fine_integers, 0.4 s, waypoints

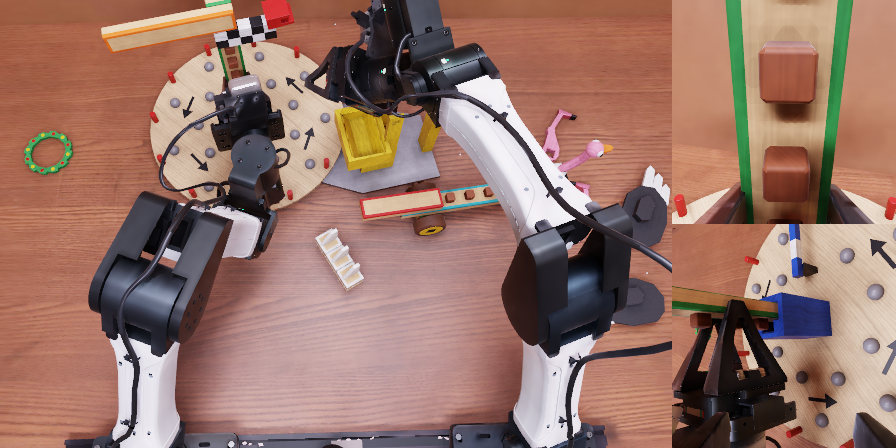R 488 13 201, 32 68 -66, 11 -72 -68, 51. L 529 148 149, 98 22 0, 22 -98 -1, 31. Camera 48 24 895, 32 -2 -95, -3 -100 1
48762,1319,20101,-23352,298,-4418,5092,52881,14753,14878,-21054,-2252,-20937,3118

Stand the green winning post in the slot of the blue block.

48787,1324,20021,-23317,267,-4471,5191,52962,14709,15344,-21243,-2081,-20766,5388
